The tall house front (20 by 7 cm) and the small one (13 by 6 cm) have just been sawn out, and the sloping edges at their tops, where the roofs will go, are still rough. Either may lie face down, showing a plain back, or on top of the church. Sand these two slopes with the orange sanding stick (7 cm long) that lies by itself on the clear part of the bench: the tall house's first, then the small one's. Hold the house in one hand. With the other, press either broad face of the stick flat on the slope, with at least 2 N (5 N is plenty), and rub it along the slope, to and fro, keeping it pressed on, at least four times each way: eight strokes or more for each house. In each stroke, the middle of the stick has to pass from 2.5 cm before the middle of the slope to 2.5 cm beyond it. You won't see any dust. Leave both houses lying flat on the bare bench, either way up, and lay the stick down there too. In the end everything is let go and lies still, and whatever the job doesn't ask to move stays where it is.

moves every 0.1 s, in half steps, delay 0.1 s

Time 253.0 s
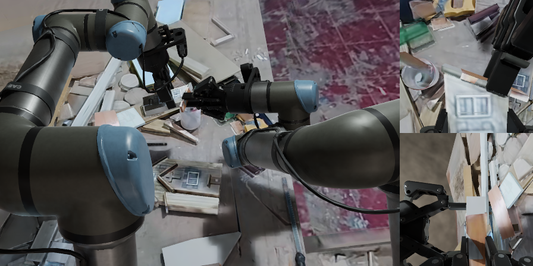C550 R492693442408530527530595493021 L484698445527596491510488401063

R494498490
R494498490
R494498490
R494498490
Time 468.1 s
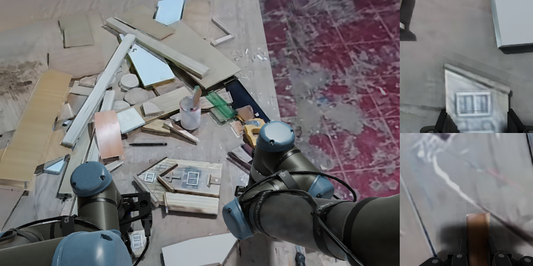C550 R540746388500600500597500477021 L459748366513599501515499401063

R501504498500500500518 L500502500499500502524
R501504498500500500518 L500502500499500502524
R501502498500500500518 L500500500500498500524
R500502500500500500513 L500500500500498500519
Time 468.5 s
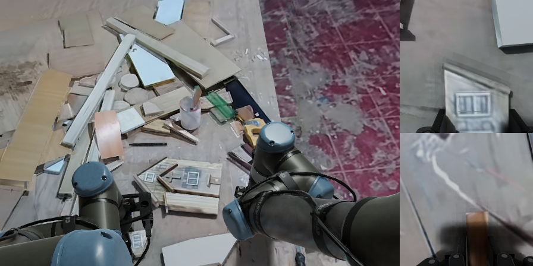C550 R540747387500600500597500477037 L459748366513599501515499401080

L500498500500500500507
hold
hold
hold
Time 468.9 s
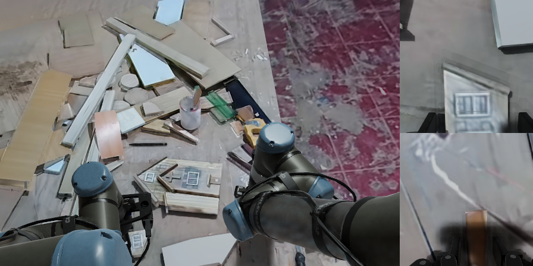C550 R540747387500600500597500477039 L459748366513599501515499401087

hold
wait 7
R500488500500500500540 L500488500
R500476500500500500540 L500476500
R500472500500500500540 L499474502
